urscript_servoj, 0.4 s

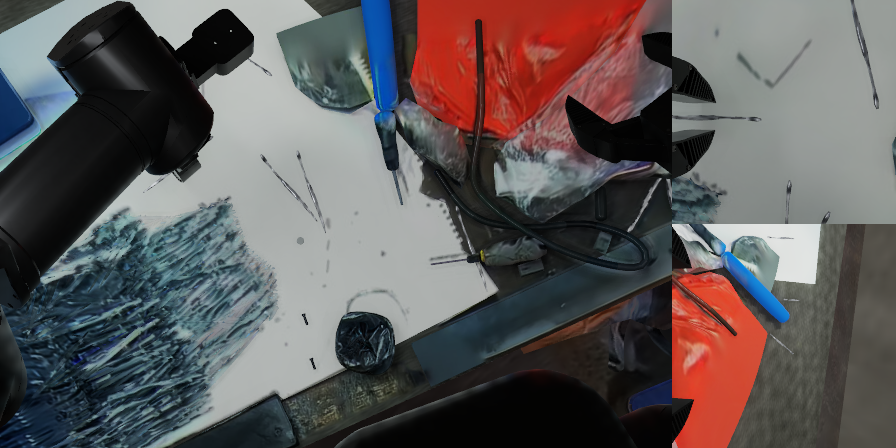R joints 24 -15 -30 -153 -7 70 38, 374 -335 183, 79 21 -57, 27 -96 1, 94. L joints -83 13 -104 -68 47 67 -35, 509 87 24, 0 0 -100, -95 -33 0, 23. Camera 141 44 1071, 21 -9 -97, -39 -92 0
servoj([0.4245, -0.2677, -0.5153, -2.6620, -0.1252, 1.2202, 0.6634]) # right
rq_move(0) # right
servoj([-1.4534, 0.2239, -1.8078, -1.1926, 0.8235, 1.1746, -0.6060]) # left
rq_move(193) # left

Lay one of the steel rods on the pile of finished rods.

servoj([-1.4327, 0.2077, -1.8133, -1.1600, 0.8144, 1.1558, -0.6061]) # left
rq_move(194) # left
